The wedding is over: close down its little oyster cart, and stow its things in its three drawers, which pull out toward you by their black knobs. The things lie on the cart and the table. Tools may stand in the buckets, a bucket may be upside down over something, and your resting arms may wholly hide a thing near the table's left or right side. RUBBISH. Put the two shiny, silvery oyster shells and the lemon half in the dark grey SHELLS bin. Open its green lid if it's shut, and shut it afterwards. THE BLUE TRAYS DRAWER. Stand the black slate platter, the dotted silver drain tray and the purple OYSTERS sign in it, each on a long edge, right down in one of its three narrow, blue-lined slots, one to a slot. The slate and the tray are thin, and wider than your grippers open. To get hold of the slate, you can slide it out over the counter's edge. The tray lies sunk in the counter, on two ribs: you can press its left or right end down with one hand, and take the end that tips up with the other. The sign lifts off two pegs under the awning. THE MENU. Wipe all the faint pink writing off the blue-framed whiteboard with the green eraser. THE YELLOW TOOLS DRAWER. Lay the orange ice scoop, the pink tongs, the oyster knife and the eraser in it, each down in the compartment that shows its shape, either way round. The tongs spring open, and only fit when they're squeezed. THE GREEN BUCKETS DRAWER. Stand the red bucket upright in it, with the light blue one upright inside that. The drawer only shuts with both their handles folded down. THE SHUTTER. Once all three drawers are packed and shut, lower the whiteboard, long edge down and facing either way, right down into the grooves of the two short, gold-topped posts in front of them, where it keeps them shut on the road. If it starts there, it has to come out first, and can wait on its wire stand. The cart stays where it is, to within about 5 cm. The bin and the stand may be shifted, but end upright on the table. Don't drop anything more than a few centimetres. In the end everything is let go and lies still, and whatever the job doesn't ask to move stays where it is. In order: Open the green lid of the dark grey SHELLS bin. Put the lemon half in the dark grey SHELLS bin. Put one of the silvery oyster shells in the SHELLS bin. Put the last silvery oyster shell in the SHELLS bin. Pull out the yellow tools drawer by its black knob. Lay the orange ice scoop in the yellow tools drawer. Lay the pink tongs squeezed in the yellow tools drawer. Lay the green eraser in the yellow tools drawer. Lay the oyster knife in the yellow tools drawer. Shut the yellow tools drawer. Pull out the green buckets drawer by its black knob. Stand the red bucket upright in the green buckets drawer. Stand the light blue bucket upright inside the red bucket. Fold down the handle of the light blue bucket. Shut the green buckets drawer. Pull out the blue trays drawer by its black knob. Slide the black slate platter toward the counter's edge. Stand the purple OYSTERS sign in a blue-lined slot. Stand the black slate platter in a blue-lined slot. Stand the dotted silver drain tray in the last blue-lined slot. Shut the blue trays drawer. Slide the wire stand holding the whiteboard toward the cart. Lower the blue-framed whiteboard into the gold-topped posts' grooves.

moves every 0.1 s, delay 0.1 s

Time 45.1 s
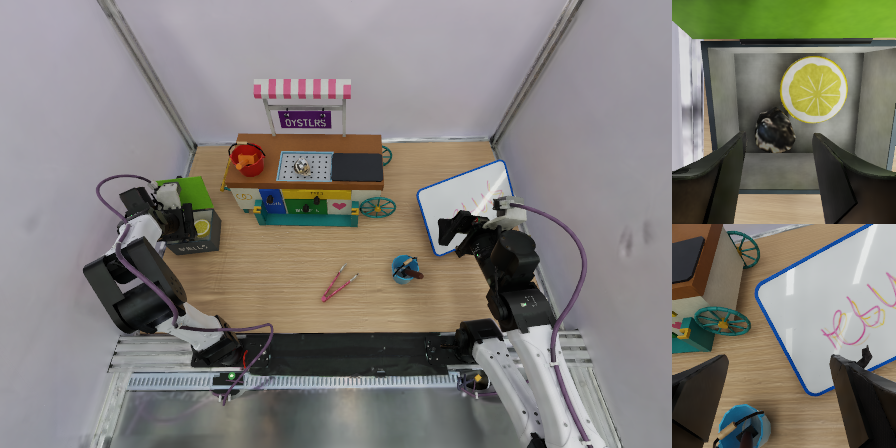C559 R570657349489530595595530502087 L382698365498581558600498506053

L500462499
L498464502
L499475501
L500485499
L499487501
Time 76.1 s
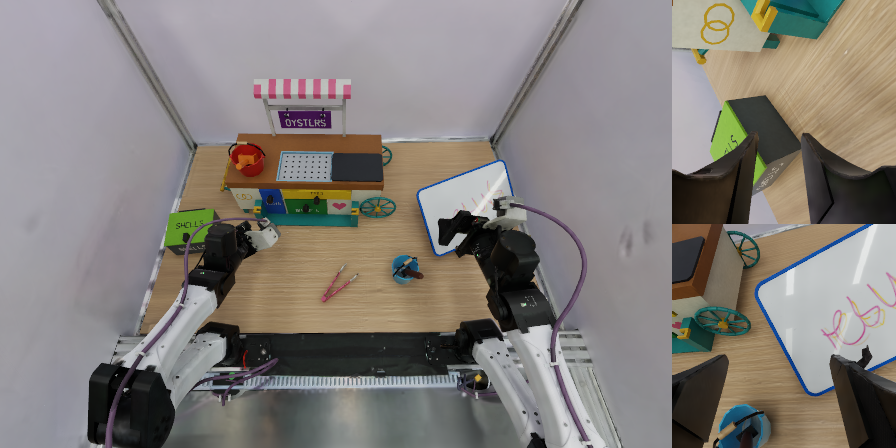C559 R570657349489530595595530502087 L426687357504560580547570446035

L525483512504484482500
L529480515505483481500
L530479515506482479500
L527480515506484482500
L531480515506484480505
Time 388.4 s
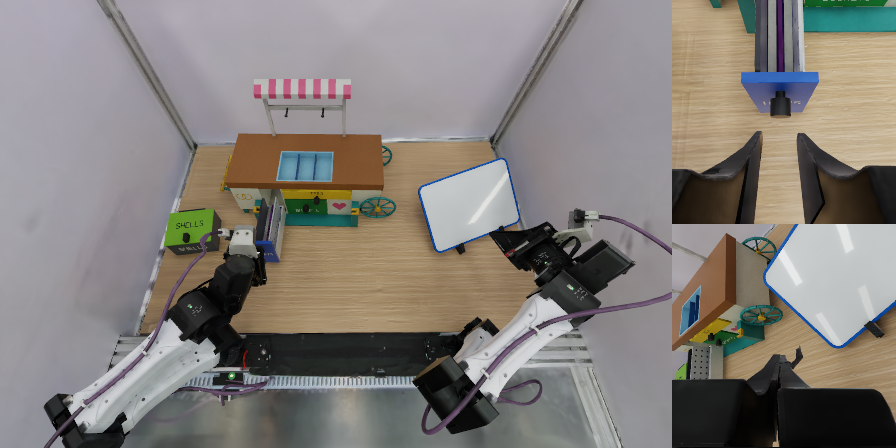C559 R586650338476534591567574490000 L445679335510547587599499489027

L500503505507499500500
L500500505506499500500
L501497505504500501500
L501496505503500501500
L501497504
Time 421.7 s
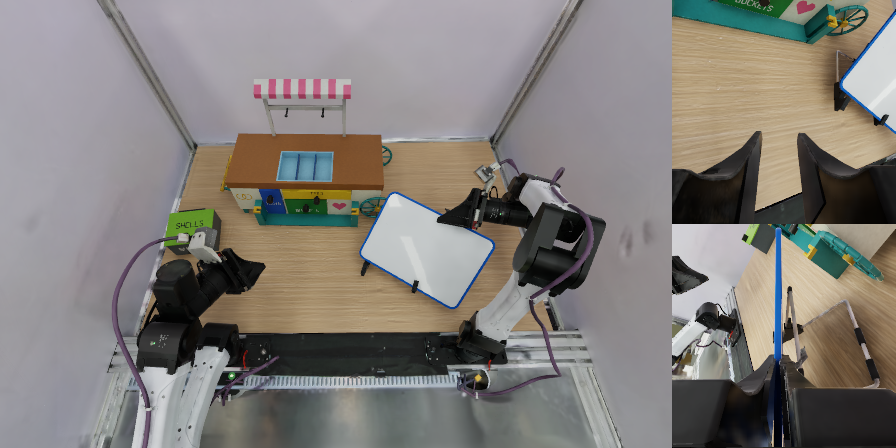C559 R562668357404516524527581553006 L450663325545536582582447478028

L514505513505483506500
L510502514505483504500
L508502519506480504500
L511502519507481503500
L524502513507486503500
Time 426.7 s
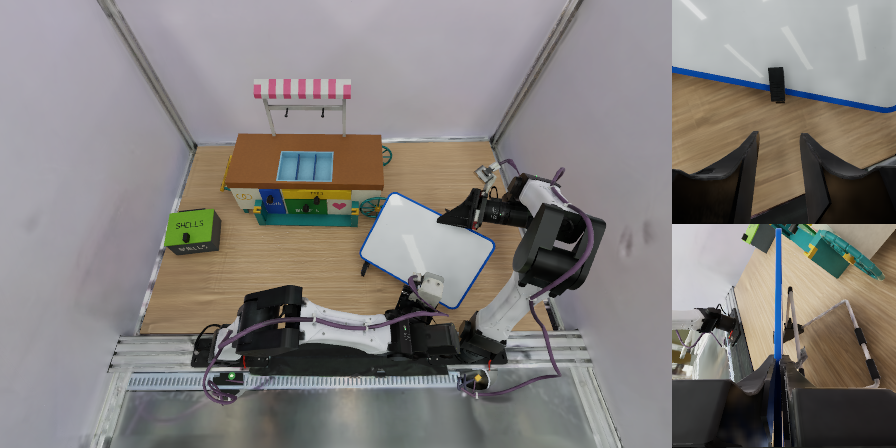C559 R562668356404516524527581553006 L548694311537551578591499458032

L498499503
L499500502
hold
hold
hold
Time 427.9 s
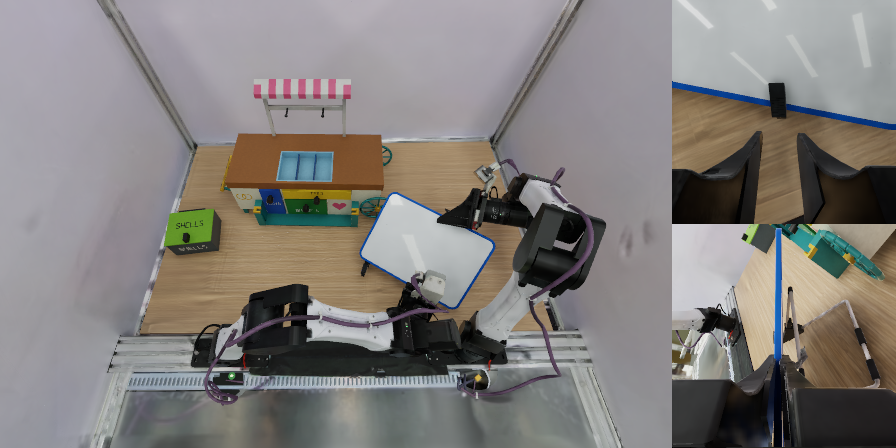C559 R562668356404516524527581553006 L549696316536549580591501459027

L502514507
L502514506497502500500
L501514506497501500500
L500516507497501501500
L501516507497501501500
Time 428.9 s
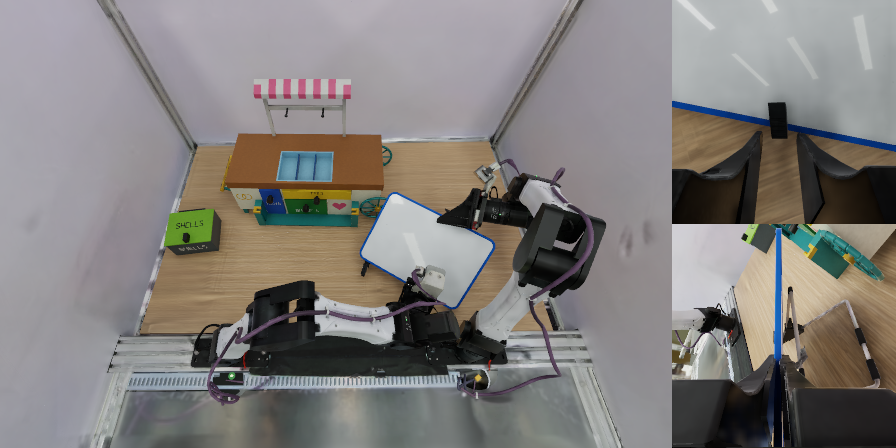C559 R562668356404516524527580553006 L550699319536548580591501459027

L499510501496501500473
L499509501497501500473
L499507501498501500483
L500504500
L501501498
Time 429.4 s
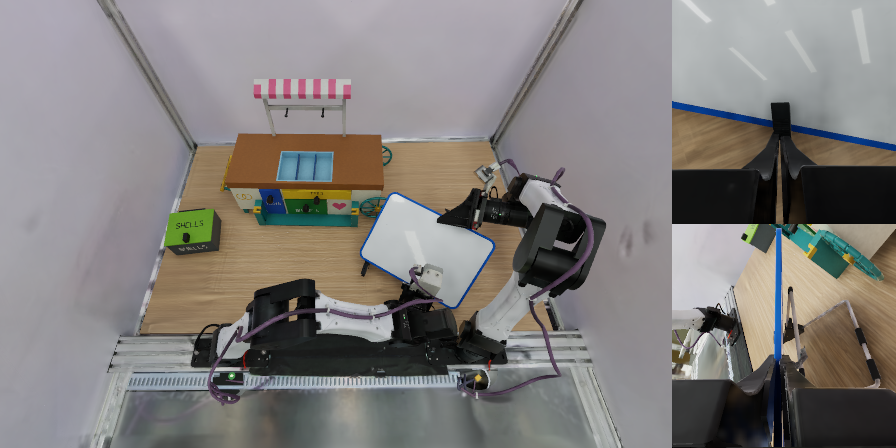C559 R562668356404517524527580553006 L550701319537550578591500458000

hold
hold
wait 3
L500499500500500500526
L499499500500499500526
L499499501500499500523
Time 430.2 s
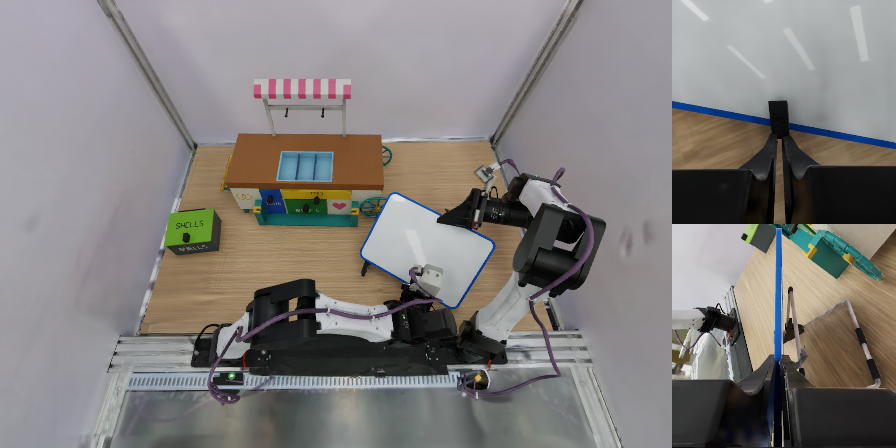C559 R562668356404517524527580553006 L550702319537550578590499457014

hold
hold
hold
hold
L500502501
L501505502
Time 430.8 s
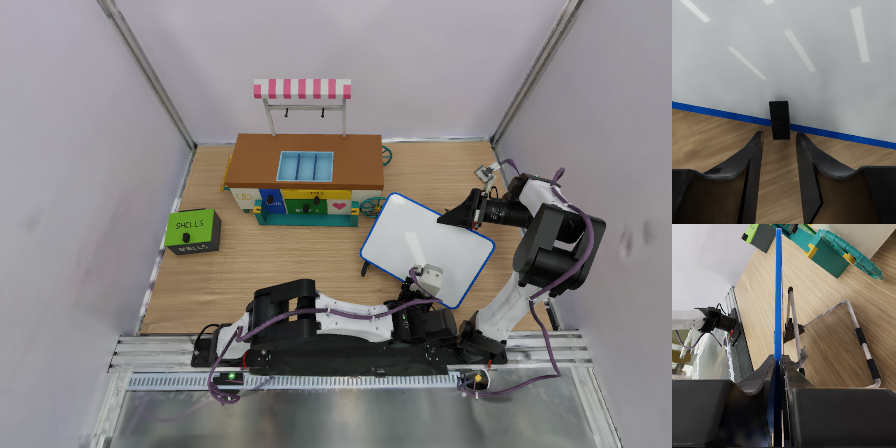C559 R562668356404517524527581553006 L550702319537551578590500457026

L501506503
L501508504
L502509505
L502508505
L502507504
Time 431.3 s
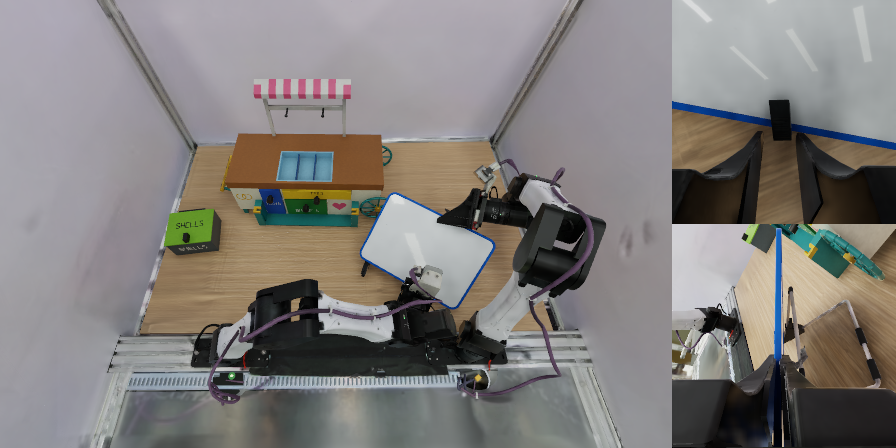C559 R562668356404516524527581553006 L550704320536551578591500458026

L501505503
L501503503
L501502502
L501503502500500499474
L501502502500500499474
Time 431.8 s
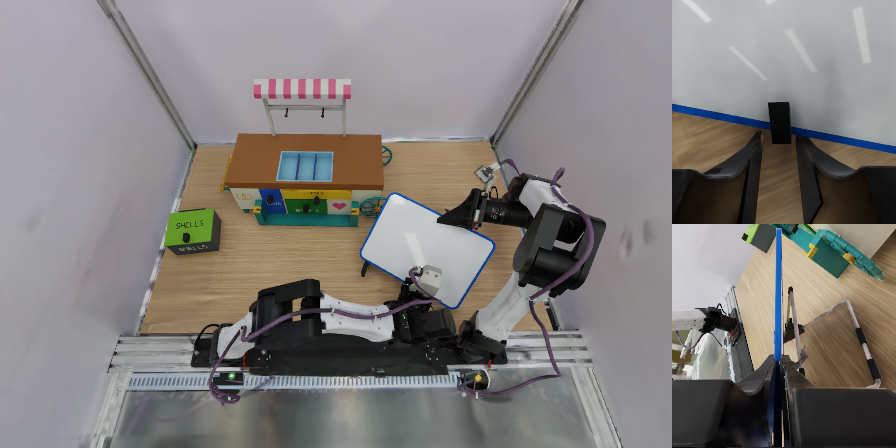C559 R562668356404516524527581553006 L550705320536551578591500458022

L500502502500500500483
L500502502500500500487
L500501501500500500487
L499500501500500501487
hold
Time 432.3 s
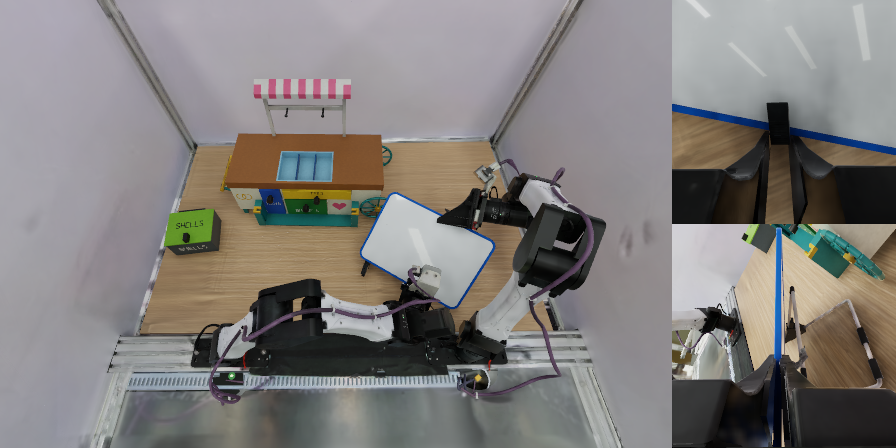C559 R562668356404516524527581553006 L550705320537550578591499458014

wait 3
L499502498
L498503496
L497505494
L496506493
L496508491
L495510489
L494511489
L492512488
L492514486
L491515484
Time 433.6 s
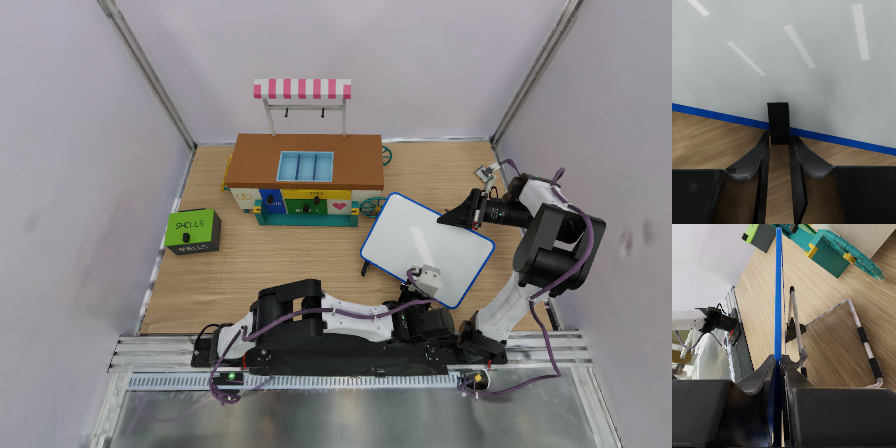C559 R562668356404517524527581553006 L551705321537549579591497459014

L490516482500501503490
L489518480500501504490
L489518481499501505490
L490516481499502505490
L490516482499502506490
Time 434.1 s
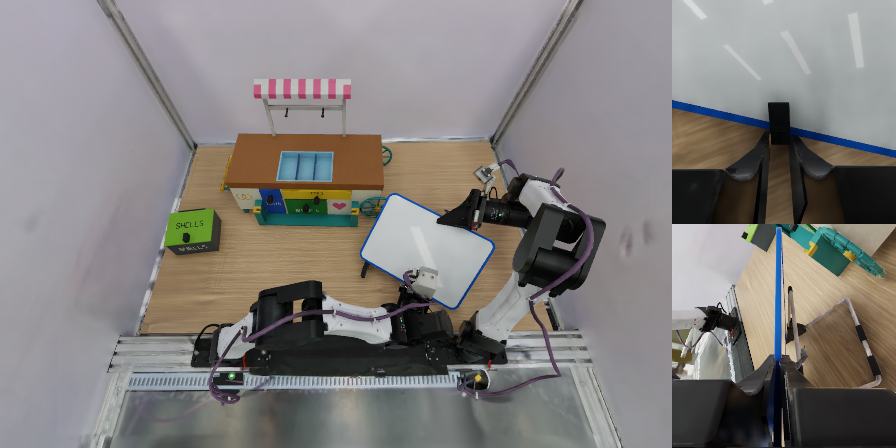C559 R561668356404517523527581552006 L551706320538547580592494460013

L490516482499502506490
L489517482499502507490
L489517482499503507490
R501499502 L490516483498503507490
R500499502 L493512488498502505490
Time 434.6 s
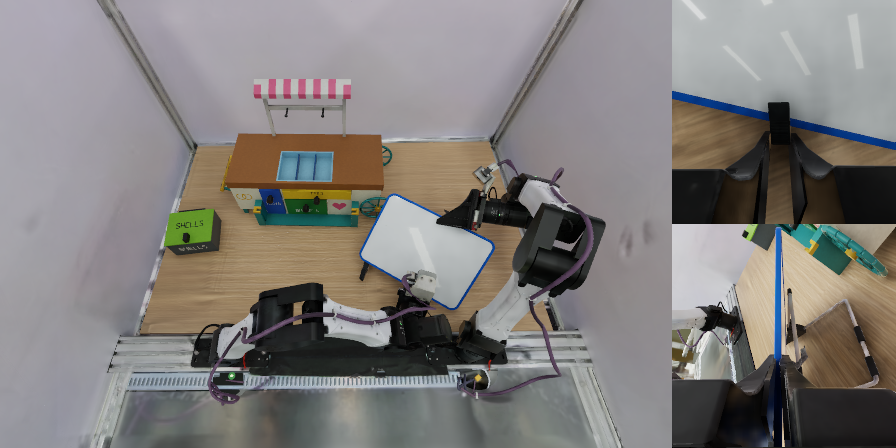C559 R561669355404517522527581552006 L550707318537547580592495461013

R502498504 L494511491498503506490
R502498504 L494511493498503506490
R502498504 L494511493498503507490
R502498504 L494511494498503506490
R502498504 L494511494498503506490
R502498504 L494510494498503506490
R501498504 L494510494498503506490
R501498504 L494510495499502506490
R501498504 L495509495499502506490
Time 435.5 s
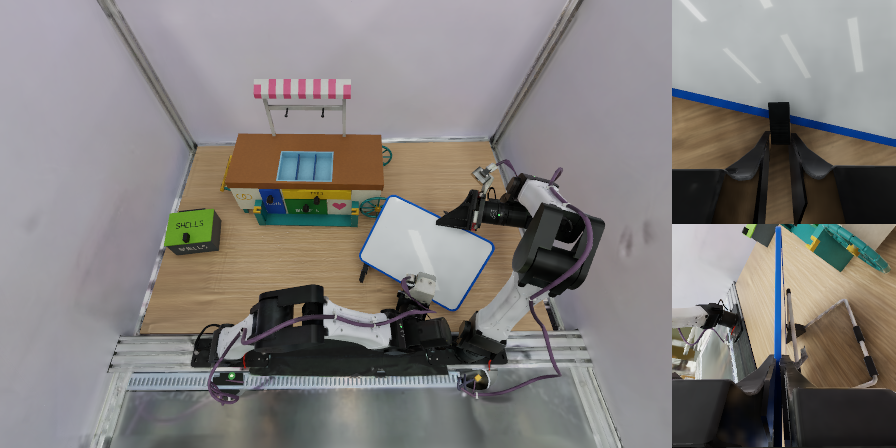C559 R561669355404518522527582551006 L549707317537547580592495461013

R501498504 L495509495499502506490
R501498504 L495509495498502505490
R501498504 L495509495498502505490
R501498504 L495509495498502505490
R501498504 L496508495499502505490
R501498504 L496508495499503505490
R501498503 L496508495499503505490
R501498503 L496508495498503505490
R501498503 L496508495498503505490
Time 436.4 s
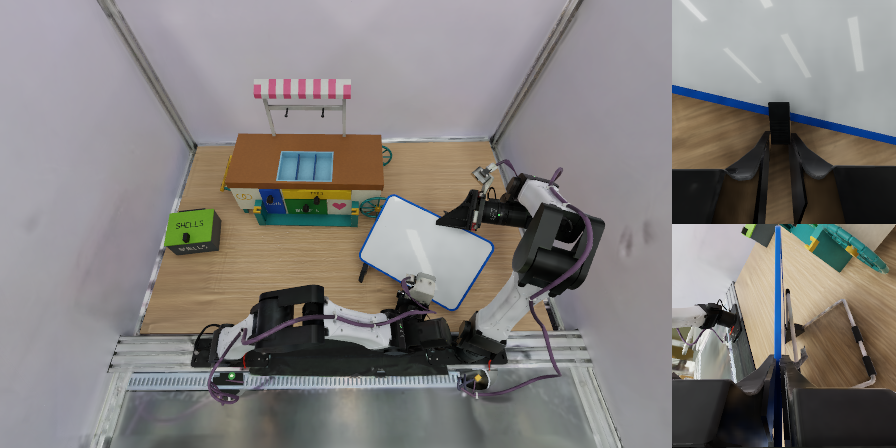C559 R561669355404518522527581552006 L549707317536547581592496461013

R501497503 L496508495498503505490
R500497503 L497508495499503505490
R500497502 L497508495499502504490
R500497502 L497508495498502504490
R500497502 L497507495498503504490
R500497502 L497507495498503504490
R500497502 L497507495499503504490
R500497502 L497507495499503504490
R499497502 L497507495499503504490
R499497502 L497506495498502504490
R499497502 L497506495498502504490
R499497502 L498506495499503504490
R499497502 L498506495499503504490
R499497502 L498506495499503504490
R500496503 L498506496499503504490
R501495505 L499505496499503504490
R502494507 L499505496498503504490
R502494508 L498506496498503504490
R502494508 L498507495497503505490
R502493508 L498508494497504505490
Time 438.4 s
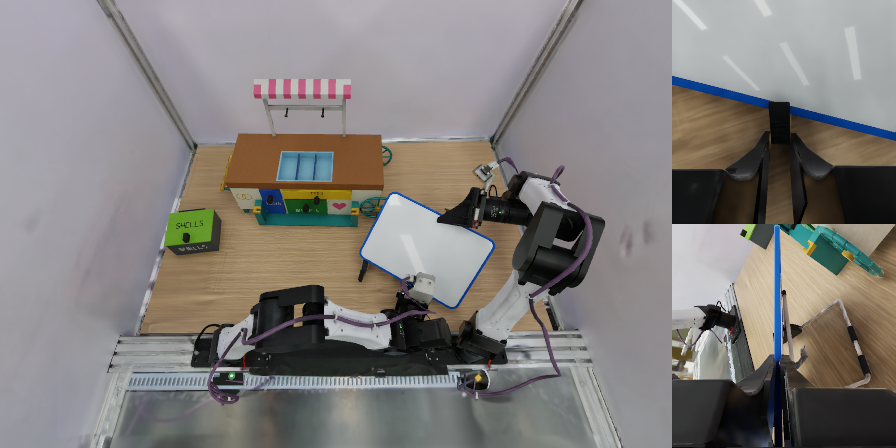C559 R563667359404517524528579555006 L548709317535548580592498461013

R500497502497499501495 L502501498
R497509494492496499495 L503501501
R495515490489495497495 L503502502
R494518486488495497495 L503501501
R494518484489495497495 L503501501
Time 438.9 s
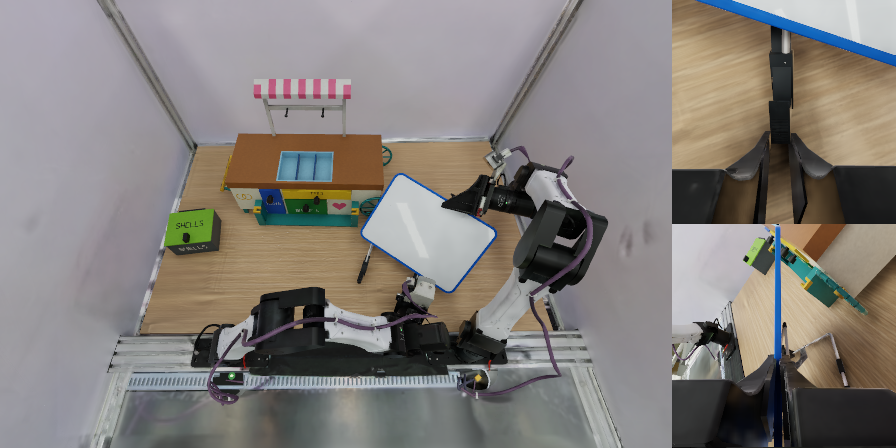C559 R564661364405511529527576559006 L548709316535548580592499460013

R494518484489494496495 L503501501
R494518484489494496495 L503501501
R494518484489495496495 L503501501
R494518484489495496495 L503502501
R495517484489495496495 L503501501
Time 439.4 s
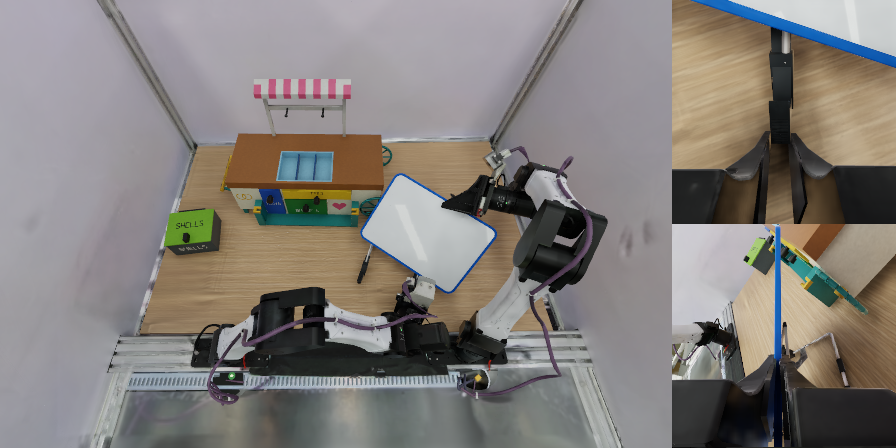C559 R564662364405511529526577559006 L548709316535548580592499460013

R496516486490495496495 L503501501
R497514488492495495495 L503501501
R498513490494495495495 L503501501
R498511492496496495495 L503501501
R500507494498497496495 L503501501
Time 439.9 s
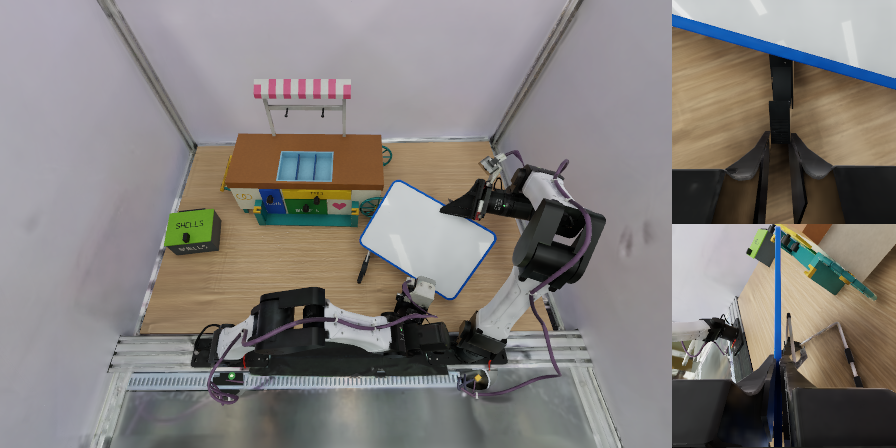C559 R563665361404514525526581553006 L548709316535548580592499460013

R500505497499499497495 L503502501
L503501501
L503501501
R500497502 L503501501
R500496502 L503501501
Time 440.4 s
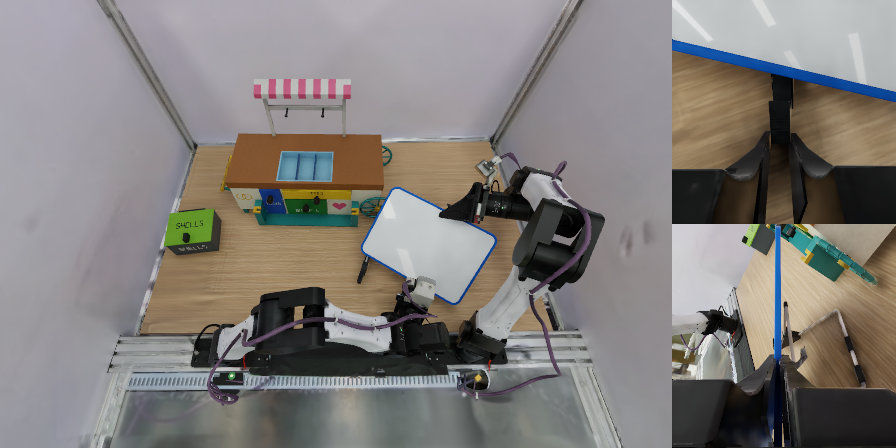C559 R563667360404517523527582551006 L548709316535548580592499460013

R500495501 L503501501
R500495500 L503501501
R500495500 L503501501
R500495500 L503502501
R500496500 L503501501
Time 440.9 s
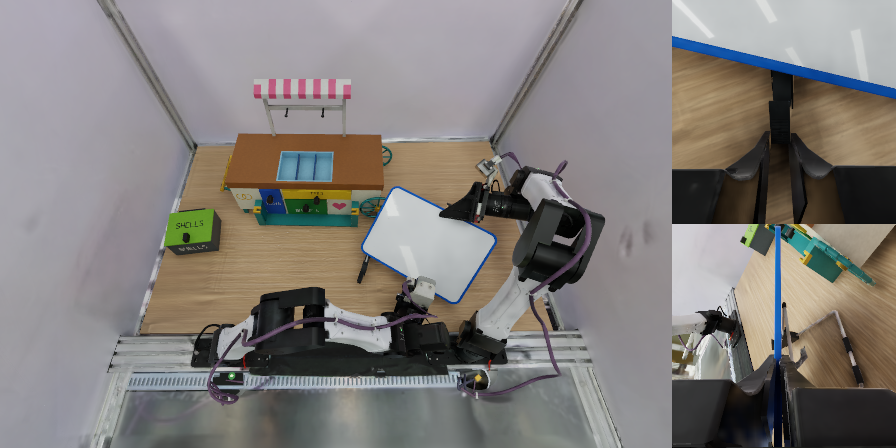C559 R563667360404517523527581551006 L548709316535548580592499460013

R500497500 L503501501
L503501501
L503501501
L503501501
L503501501498501500518
L503501501498501500518
L503501501498501500516
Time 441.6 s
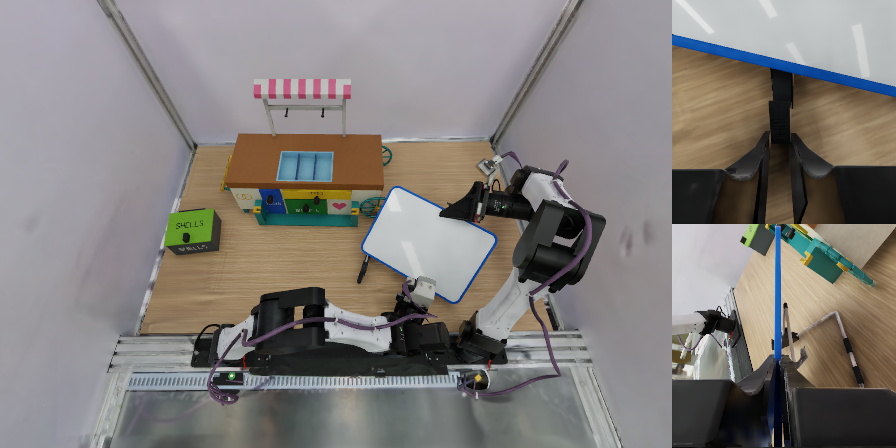C559 R563666360404517524528581552006 L547709316535548581592500460021

L506502500497502498500
L507502500497502498500
L507502500497502498500
L507502500497502498500
L503490491496502498500
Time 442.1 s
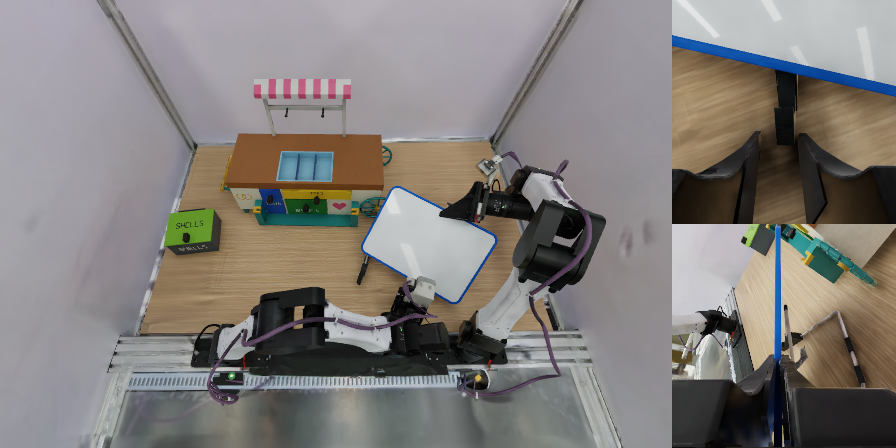C559 R563666360404517523527581552006 L547709316534548581592502460029

L500479483496502498500
L493468477496501497500
L487458475497500495500
L479454488499497490500
L472451504501492484500
L471446517502489479500
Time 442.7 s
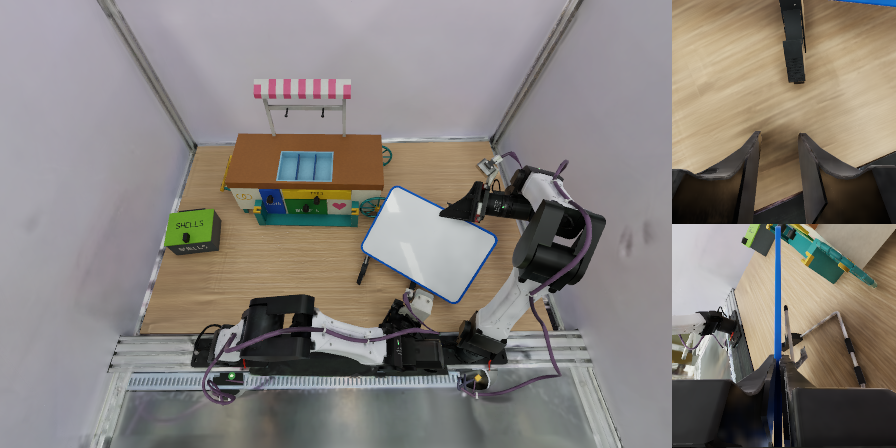C559 R563666360404517524527581552006 L535708306532557575588511454029

L488447519503489476500
R498494500 L491446521503489474500
R496487499 L489448523504488473500
R494481498 L480449525504488473500
R494482499 L491448524504488472500
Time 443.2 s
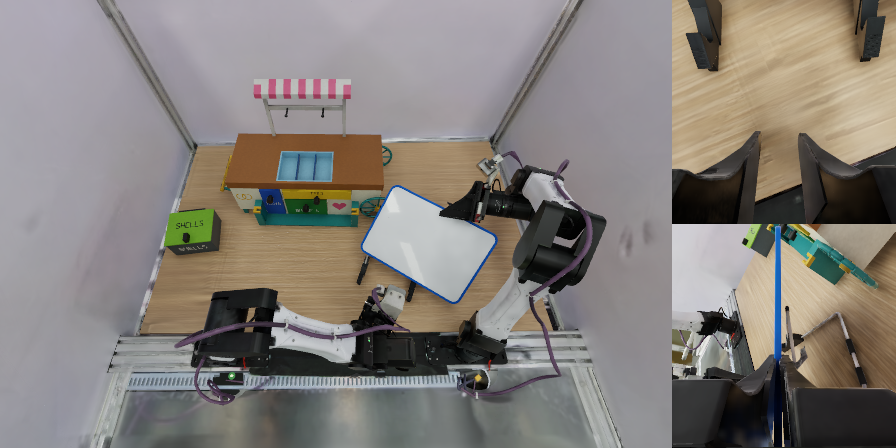C559 R563665359404517524527581552006 L521703306531558576590508457029

R492482500501499500495 L492446526505488471500
R492483501 L490448526505487471500
R491482502501498500495 L480450526505487472500
R492484502 L488451525505487473500
R488484502503497498495 L488450525506487472500
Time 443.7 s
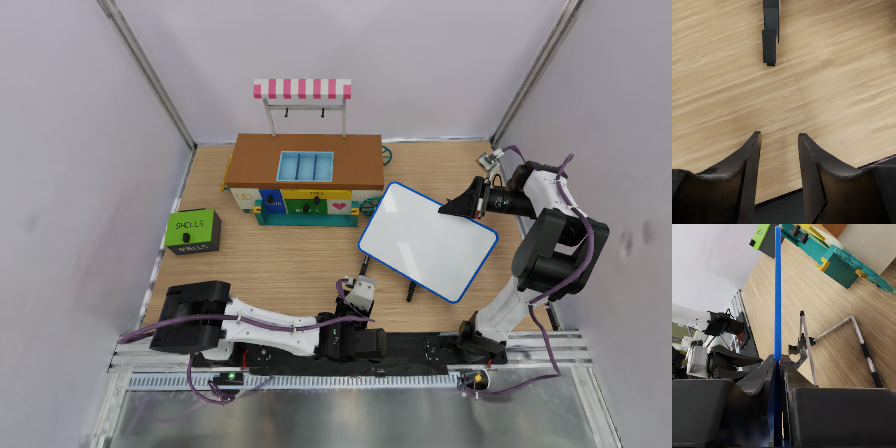C559 R560658358404517523527581553006 L508697309532556576592499461029

R484486501503497498495 L484452525506487473500
R480486501504495496495 L474453527506486475500
R484490502504496497495 L483453526506487475500
R485493503503496497495 L483452526506487476500
R484495505503496496495 L478457525506487477500
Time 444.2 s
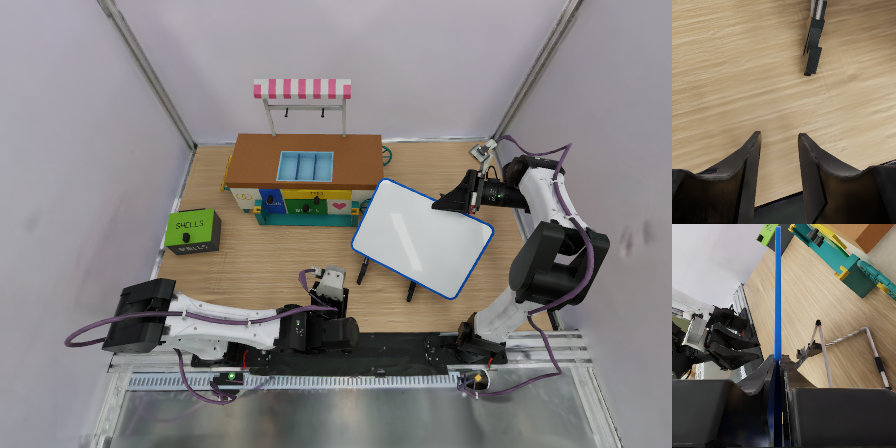C559 R554652357403518519526578557006 L497690313535552578593488467029

R480493505504495495495 L469458525506486478500
R483494505505496495495 L476459523506487479500
R483494505505497494495 L476458523506488479500
R483495507506497493495 L473461523506488480500
R479495508506496492495 L465461524506487480500
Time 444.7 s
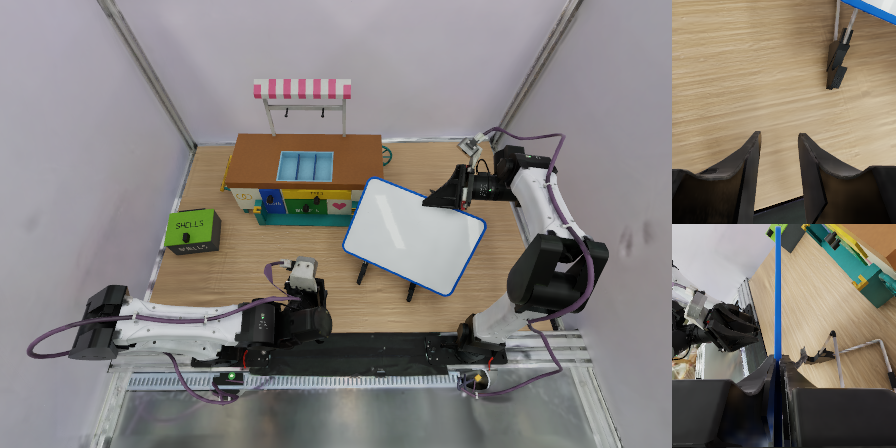C559 R546647356403519513523575562006 L483684316534549580594478473029

R483498508505497492495 L472462521506489481500
R483497510506498492495 L472462520506489482500
R482494513508498491495 L469465520506490484500
R477489513511497491495 L463464521506489484500
R480489514511498492495 L469467519506490486500
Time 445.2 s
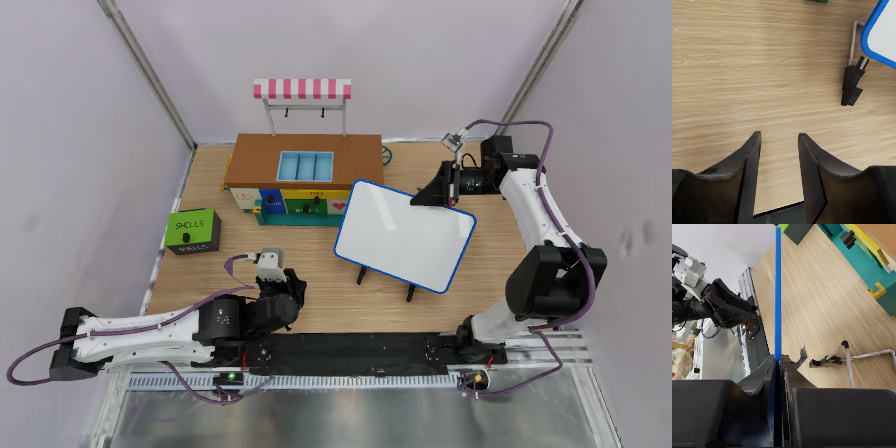C559 R537644355403523505521572566006 L470679320533546583593467481029

R480487515513499492495 L469464518507491485500
R478486517513500492495 L468466518507492487500
R474484518515499491495 L461463520507491485500
R478485517514500493495 L469464517508493486500
R477484519515500493495 L471464515509495488500
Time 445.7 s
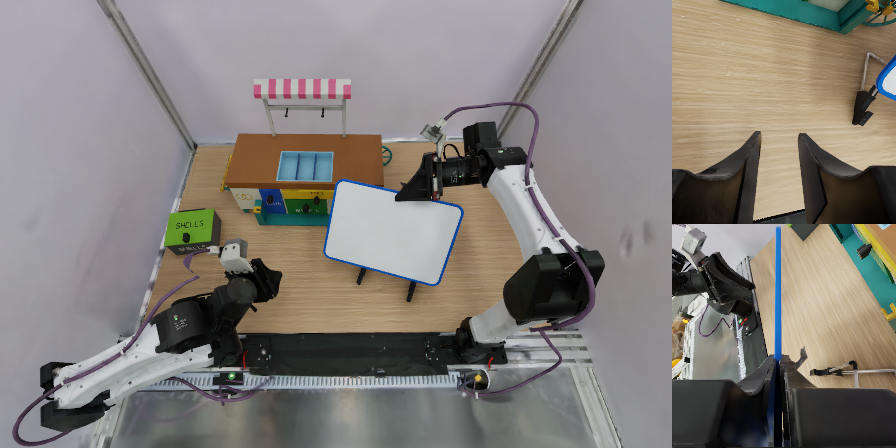C559 R529640354404527500519566572006 L456674324528543585591459491029

R475485521515501493495 L473460514510498488500
R469483522517500493495 L467454516512497487500
R474487523515501494495 L475451515514499488500
R474491527514502494495 L483445512518506491500
R472494531514502494495 L487441513520512493500
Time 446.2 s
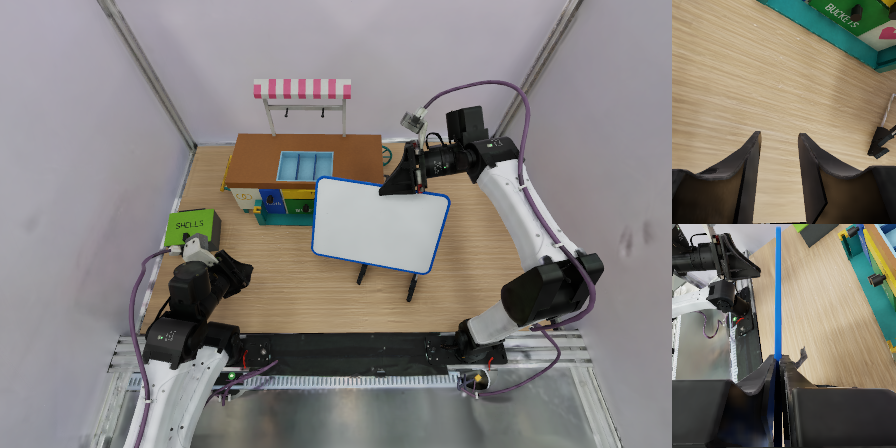C559 R519632353405531497516557581006 L439675327517549585586450511029

R466493533516501493495 L475440517521508495500
R471495530515502494495 L479446516520508500500
R471495530515503495495 L482448515520511504500
R471495530516503495495 L477450514520510507500
R464493531518502495495 L460449517518503507500
